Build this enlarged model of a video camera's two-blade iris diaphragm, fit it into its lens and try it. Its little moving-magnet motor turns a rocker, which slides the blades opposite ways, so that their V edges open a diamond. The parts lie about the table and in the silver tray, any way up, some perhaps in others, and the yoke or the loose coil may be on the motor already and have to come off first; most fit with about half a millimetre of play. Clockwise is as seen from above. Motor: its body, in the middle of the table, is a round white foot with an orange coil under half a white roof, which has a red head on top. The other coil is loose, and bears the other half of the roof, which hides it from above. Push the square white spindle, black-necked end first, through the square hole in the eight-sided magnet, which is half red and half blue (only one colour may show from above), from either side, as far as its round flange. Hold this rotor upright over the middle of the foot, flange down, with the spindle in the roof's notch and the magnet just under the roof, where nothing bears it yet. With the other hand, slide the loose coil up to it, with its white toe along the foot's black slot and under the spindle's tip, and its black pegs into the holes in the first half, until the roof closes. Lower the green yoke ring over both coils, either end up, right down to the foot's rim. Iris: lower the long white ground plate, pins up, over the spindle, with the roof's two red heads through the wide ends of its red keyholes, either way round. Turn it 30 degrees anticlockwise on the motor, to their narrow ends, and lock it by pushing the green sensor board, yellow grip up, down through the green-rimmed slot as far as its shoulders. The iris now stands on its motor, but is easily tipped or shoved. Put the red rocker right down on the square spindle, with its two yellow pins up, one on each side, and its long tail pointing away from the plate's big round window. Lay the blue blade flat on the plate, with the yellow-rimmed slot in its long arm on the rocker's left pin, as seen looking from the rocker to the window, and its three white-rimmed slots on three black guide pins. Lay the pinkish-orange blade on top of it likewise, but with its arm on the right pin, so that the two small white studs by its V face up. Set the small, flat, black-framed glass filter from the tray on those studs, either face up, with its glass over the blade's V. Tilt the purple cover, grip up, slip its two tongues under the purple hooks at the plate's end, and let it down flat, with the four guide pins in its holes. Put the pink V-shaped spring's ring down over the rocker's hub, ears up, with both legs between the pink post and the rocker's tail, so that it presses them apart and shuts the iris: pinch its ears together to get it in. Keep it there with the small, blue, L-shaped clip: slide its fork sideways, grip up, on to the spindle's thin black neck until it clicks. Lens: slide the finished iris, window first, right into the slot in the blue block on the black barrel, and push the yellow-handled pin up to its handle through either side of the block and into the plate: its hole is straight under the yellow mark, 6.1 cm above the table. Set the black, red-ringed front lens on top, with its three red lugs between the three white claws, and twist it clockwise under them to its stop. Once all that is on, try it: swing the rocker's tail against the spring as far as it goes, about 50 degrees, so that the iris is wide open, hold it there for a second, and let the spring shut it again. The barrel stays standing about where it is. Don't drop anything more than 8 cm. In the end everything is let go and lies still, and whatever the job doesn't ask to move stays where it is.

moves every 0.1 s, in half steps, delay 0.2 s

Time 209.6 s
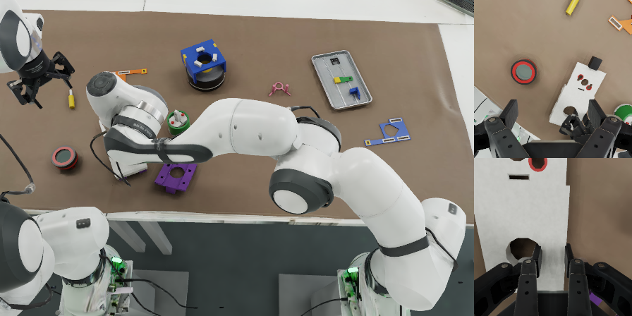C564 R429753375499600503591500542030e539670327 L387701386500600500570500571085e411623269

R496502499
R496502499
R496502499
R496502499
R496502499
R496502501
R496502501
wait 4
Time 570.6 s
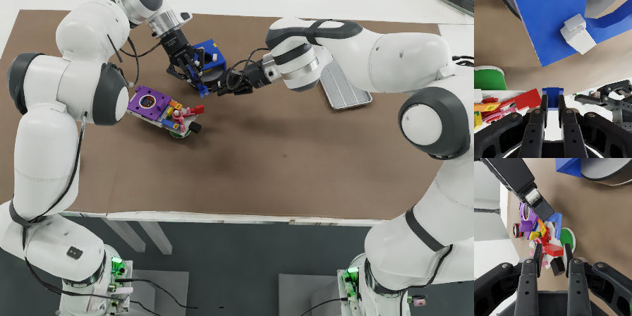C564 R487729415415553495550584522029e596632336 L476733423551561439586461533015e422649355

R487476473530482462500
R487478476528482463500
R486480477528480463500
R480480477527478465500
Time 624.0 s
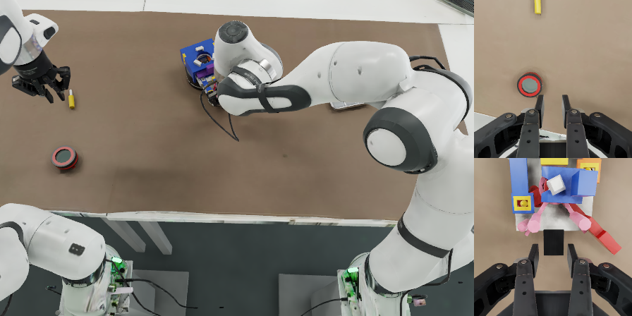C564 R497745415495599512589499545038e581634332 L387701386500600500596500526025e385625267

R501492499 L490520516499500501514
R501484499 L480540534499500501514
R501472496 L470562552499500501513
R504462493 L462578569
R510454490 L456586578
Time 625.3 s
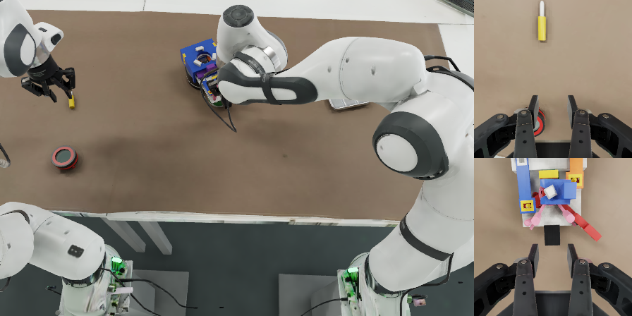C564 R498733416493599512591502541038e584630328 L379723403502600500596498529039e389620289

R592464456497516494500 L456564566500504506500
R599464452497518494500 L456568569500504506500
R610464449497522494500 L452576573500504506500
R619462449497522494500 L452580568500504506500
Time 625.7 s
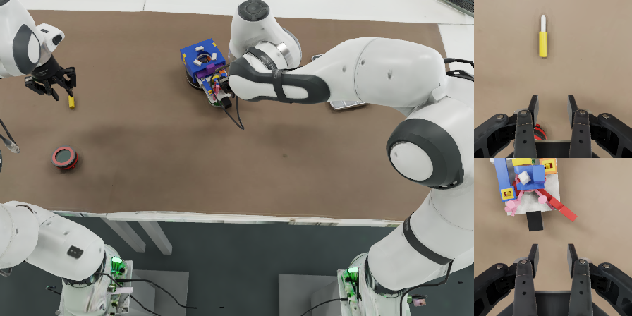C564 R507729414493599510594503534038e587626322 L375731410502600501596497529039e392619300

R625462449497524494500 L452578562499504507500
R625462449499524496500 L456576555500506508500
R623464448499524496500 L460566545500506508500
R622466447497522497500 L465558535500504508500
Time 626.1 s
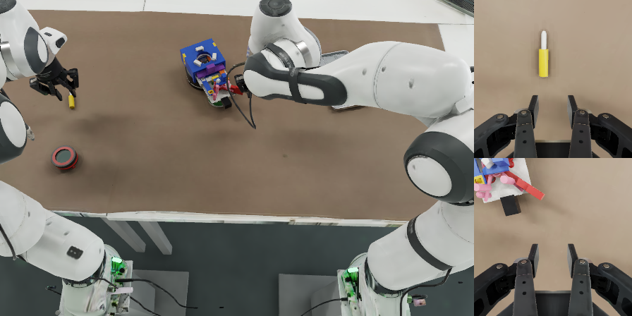C564 R520724410494599509597503524038e592622313 L373741416503600501596496529039e397620313

R622466447496522496500 L466552528500504506500
R622466447496522496500 L470538524500504506500
R619468447497524497500 L470526521503504506500
R616468447497524497500 L472516520503504506500
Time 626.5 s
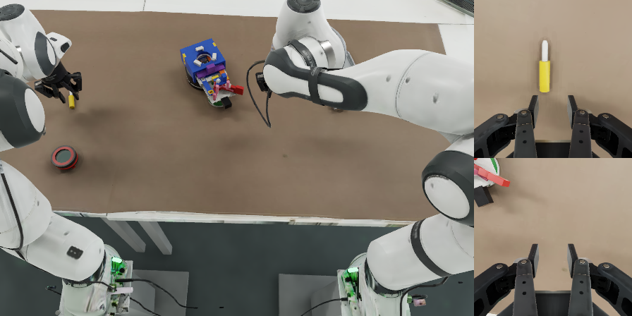C564 R534720407495600507599504513038e596619304 L371749419503600500596497529039e400622321

R616470444497524497500 L473510518503504506500
R616470444497524497500 L474510517501504504500
R613470444496524499500 L474510517501504504500
R613470444496524499500 L475510514501504504500
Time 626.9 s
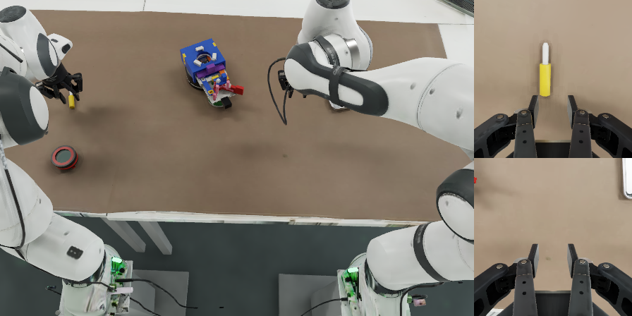C564 R549716403497600506600503502038e600618295 L371750420502600501596498529039e401623322

R612470445496524499500 L479510510
R609472445497524500500 L486508506
R608472444497524500500 L494504503
R606472442497524500500
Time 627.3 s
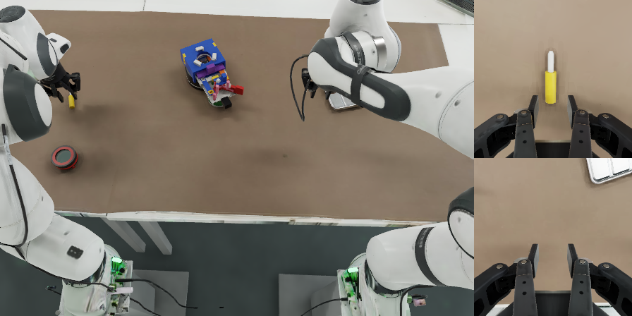C564 R563712400498600504600503491038e602617286 L368751422500600501596499527039e401624324

R605472441497524500500 L503496500
R603472442496524499500 L503496497
R603474442497524497500 L503496497
R598476445497522497500 L504496496
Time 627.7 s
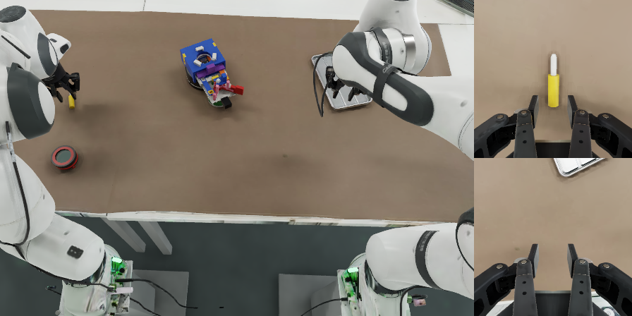C564 R578708396498600503598503480038e604618279 L367752422500600501596500527039e402624326

R574484452499516496500 L504496496
R567488456499514496500 L504496496
R561490456499512496500 L504496496
R562492458499512493500 L504496496
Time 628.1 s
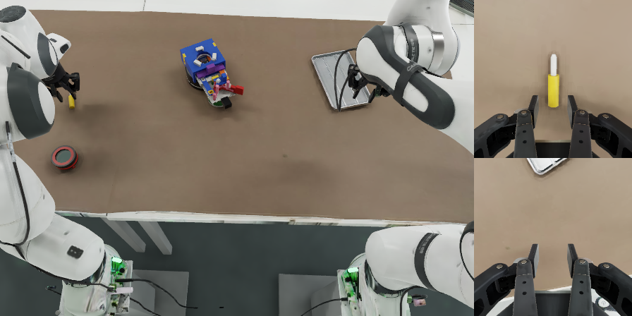C564 R589704393497600501595504470038e605619274 L367752422500600501596500527039e402624326

R561492459499510493500 L504496496
R550494462499508493500 L504498496
R544494462499508493500 L504498496
R540496463499506493500 L503500494
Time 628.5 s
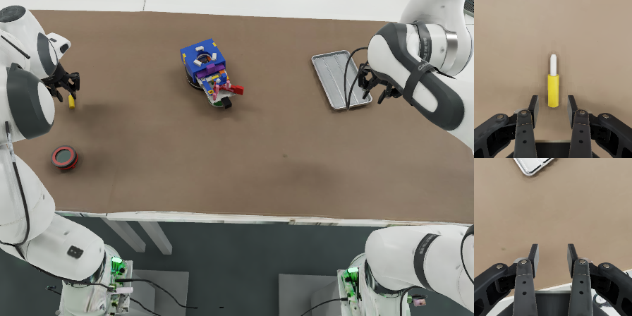C564 R594702392496600501594504466038e605619272 L367751422500600501596500527039e402624326

R541494462499506493500 L503502494
R543494463499508493500 L503502494
R543494463499508493500
R543494463499508493500
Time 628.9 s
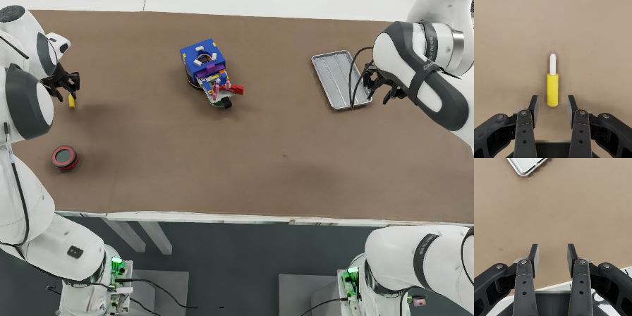C564 R597702391497600500593503464038e605620271 L367751422500600501596500527039e401624325

R535496465500506494500
R530496468500504494500
R524498468500504494500
R524500468499502493500
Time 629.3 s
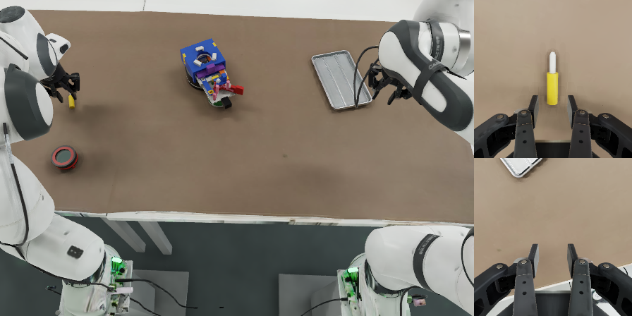C564 R600701390496600500592503462038e605620270 L368751422500600501596499527039e401624325

R521500468499502493500
R523500469499502493500
R517500472500504494500
R510500479
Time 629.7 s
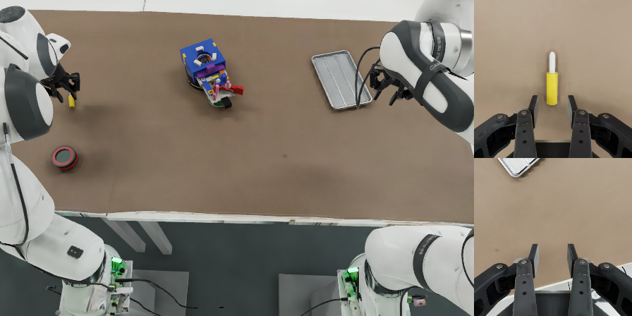C564 R601701389498600500593502462038e605620270 L368751422500600501596499527039e401624325

R501500487
R497500494
R496500501
R494502506
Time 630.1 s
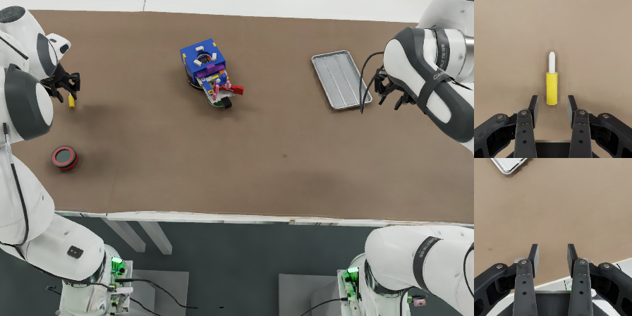C564 R603701386499600500592501461038e606621266 L368751422500600501596499527039e401624325

R496502507
R499502507
R501502507
R501502507
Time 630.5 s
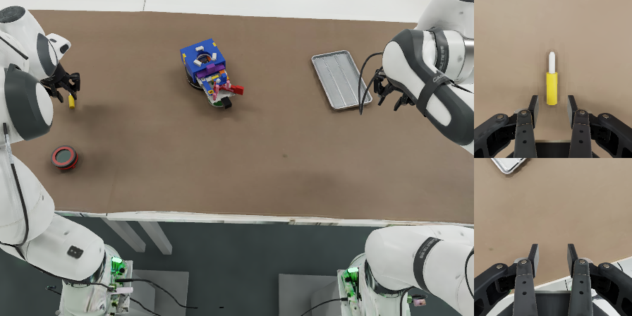C564 R602701385500600500592500461038e606621265 L368751422500600501596499527039e401624325

R501502507
R499502507
R499502507
R499500507
R499498507
R499496507
R500496506
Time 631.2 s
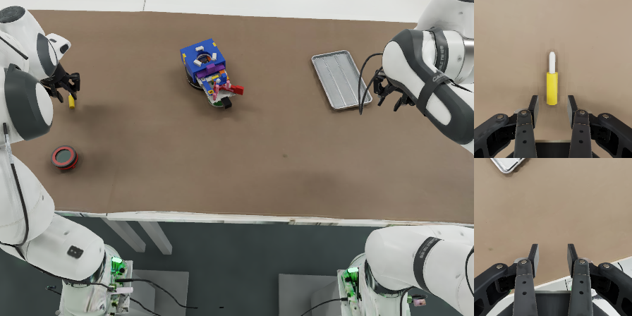C564 R603701385500600500592500460038e606621266 L368751422500600501596499527039e401624325

R501496504 L499512501
R500498503 L499522501
L497528503
L497534503499502501500
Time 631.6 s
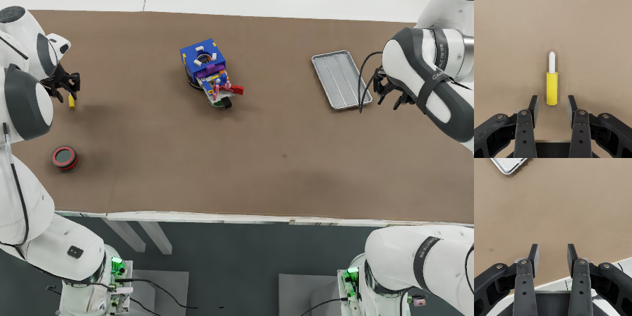C564 R603701386500600500592500460038e606621267 L368751421500600501596499527039e401624325

L496530507
L497532508
L496532510
L496534510
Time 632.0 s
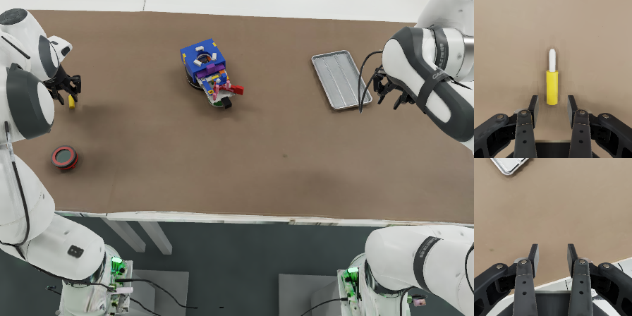C564 R603701386500600500592500460038e606621267 L368753421500600500596500527039e402624326

L496536510
L496532510
L496526510
L496520510
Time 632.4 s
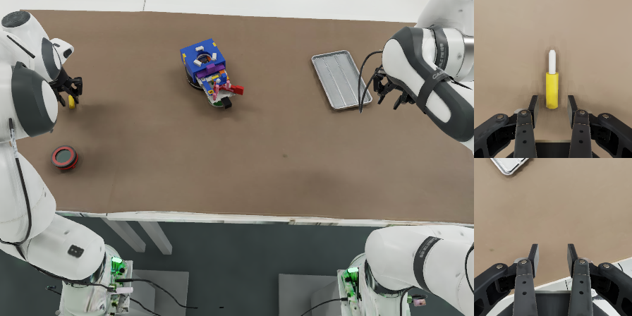C564 R603701386500600500592500460038e606621267 L368756421500600500596500527039e402625328

L496516510
L496514510
L496514507
L497512506
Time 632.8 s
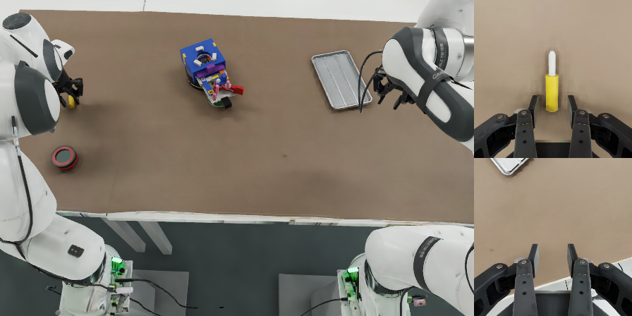C564 R603701386500600500592500460038e606621267 L368757421500600500596500526039e403626329

L499506504
L499500504
L501496504
L501494504
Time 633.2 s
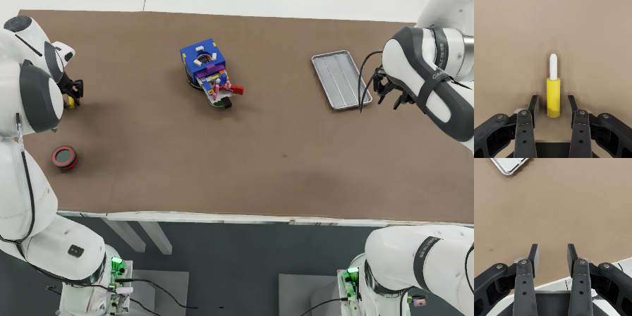C564 R603701386500600500592500460038e606621267 L367759421500600500597500526039e403626330

L501496504
L501496501
hold
hold
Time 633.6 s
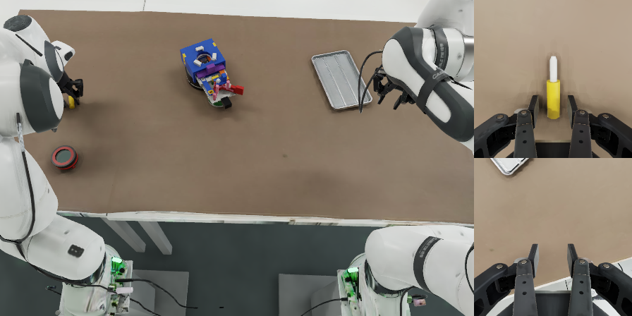C564 R603701386500600500592500460038e606621267 L367759422500600501597500526039e403626330

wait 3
L503500497499500499461
L503500497499500499461
L501500499500500500462
L501500499500500500477
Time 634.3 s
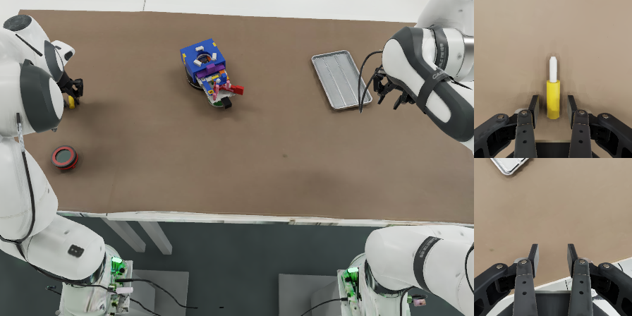C564 R603701386500600500592500460038e606621267 L367759422500600501597500526031e403626330

L500498500500500500486
L500498500500500500486
L500498500500500500486
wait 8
L501482499
L501466499500502500490
L520448506497514497490
L537436509494528497490
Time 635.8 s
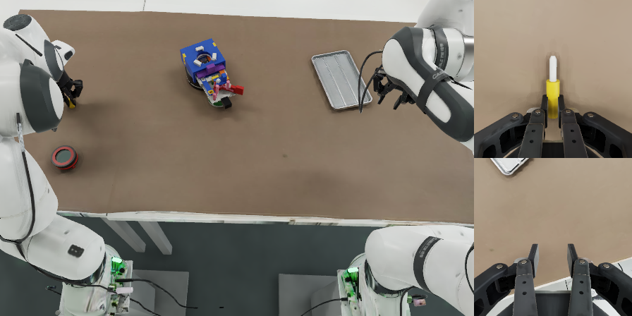C564 R603701386500600500592500460038e606621267 L368758422500600501597500526014e403626330

L557440514492540497490
L569450519490544499490
L557470514492536500490
L558482516492536500490
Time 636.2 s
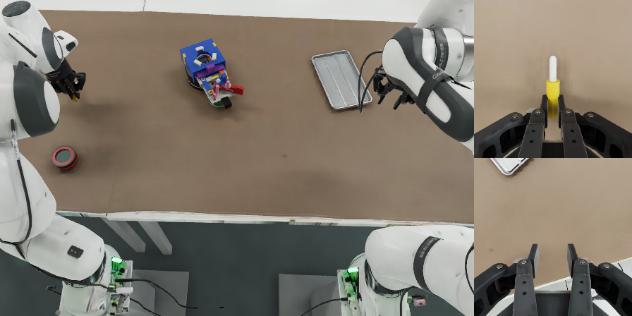C564 R603701386500600500592500460038e606621267 L374750424504600498599496513014e403625328

L559488517492540500490
L544492516493532501490
L551496523492534500490
L558498527490538499490
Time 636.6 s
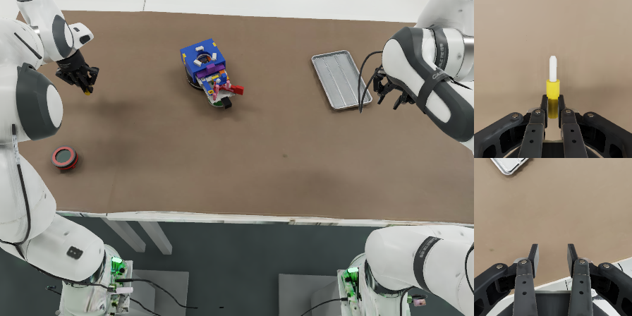C564 R602701386500600500592500460038e606621267 L386746427507600493600492495014e405625328

L547504524493532499490
L556506531493532496490
L565506534492534494490
L554506528493528496490
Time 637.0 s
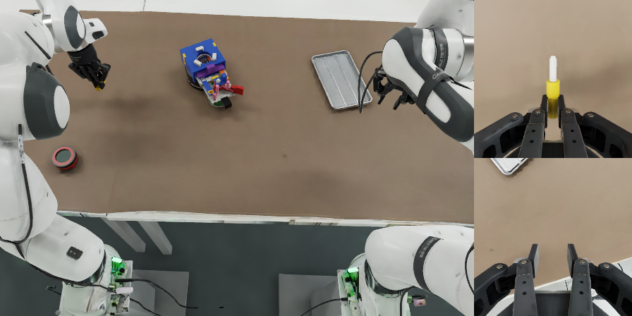C564 R602701386500600500592500460038e606621267 L395744429508599488597490477014e407626330

L561506533494532494490
L568506534494536491490
L555508530494528491490
L559508534494530491490
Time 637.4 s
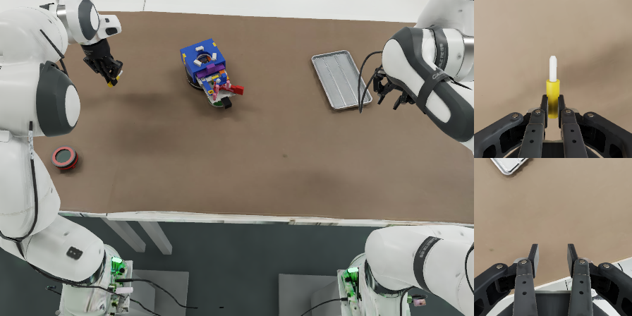C564 R602701386500600500592500460038e606621267 L405743432509598484591485461014e410628334

L565508537493534490490
L552508533494528491490
L558510536494530491490
L565510537494534489490
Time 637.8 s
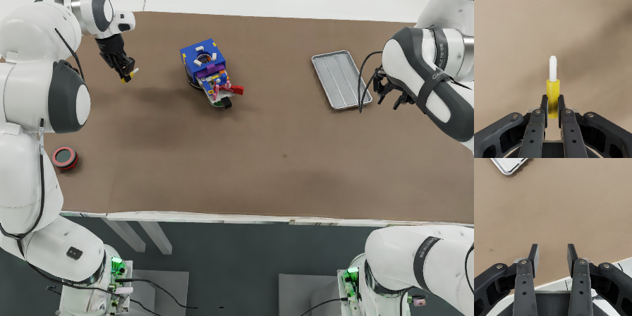C564 R602701386500600500592500460038e606621267 L416742435512597479582479446014e412631338

L551512531496528490490
L556512537496530487490
L558514538496530487490
L548514537494526489490
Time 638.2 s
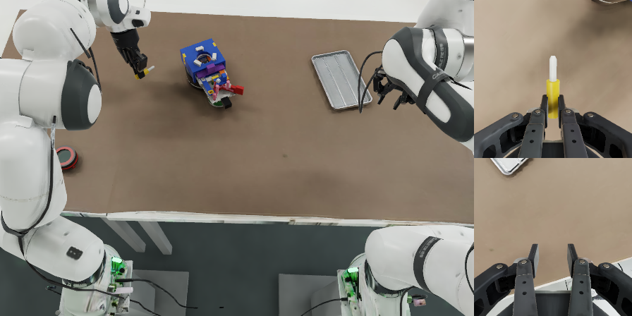C564 R602701386500600500592500460038e606621267 L427741438513596475570473434014e415635342

L545518537496524490490
L538520535496520490490
L532520533496518490490
L527518530496516490490
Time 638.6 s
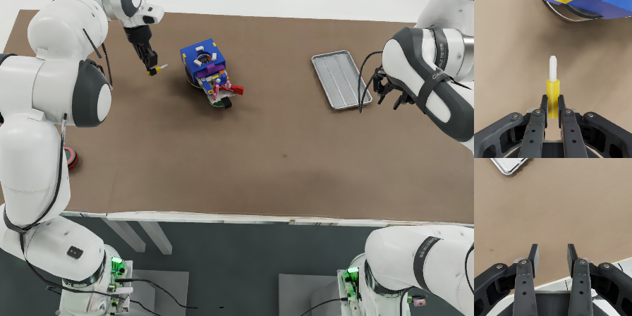C564 R603701386500600500592500460038e606621267 L436741442514595471558468425014e418639347

L515516524499510493490
L511516523499508493490
L508516520499506496490
L510516518497506494490
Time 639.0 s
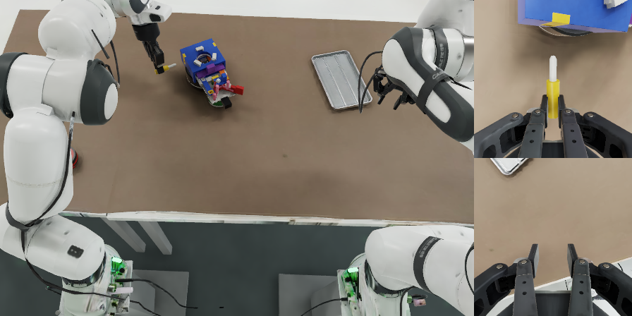C564 R603701386500600500592500460038e606621267 L441742444515594469549465420014e419643351

L510518518497506494490
L511520520497506494490
L508520520499506496490
L504518518
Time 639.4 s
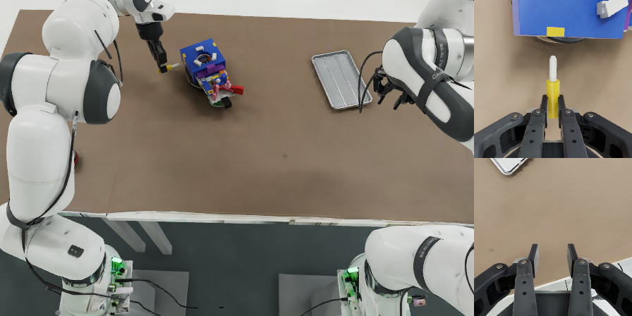C564 R603701386500600500592500460038e606621267 L444743445516593467545464418014e419645353

L500516514
L494514511
L493512510
L493512510
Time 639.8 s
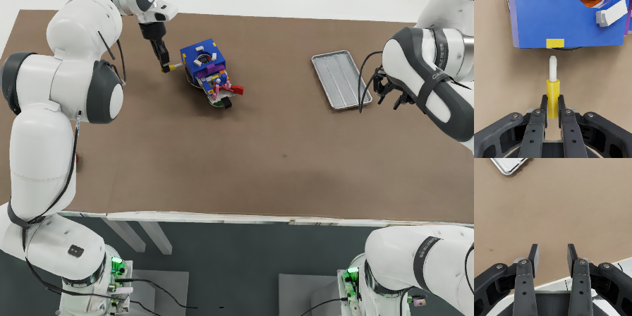C564 R603701386500600500592500461038e606621267 L446744446516593467542463417014e420647355

L493512510
L494512508
L496510504
L500506503
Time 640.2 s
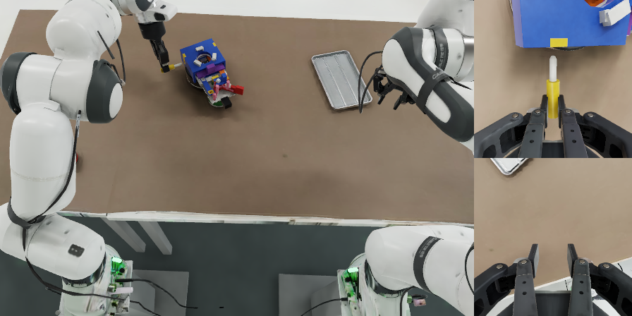C564 R603701386500600500592500461038e606621267 L445744447517593467542463417014e420648355

hold
L503496500
L501496499
hold
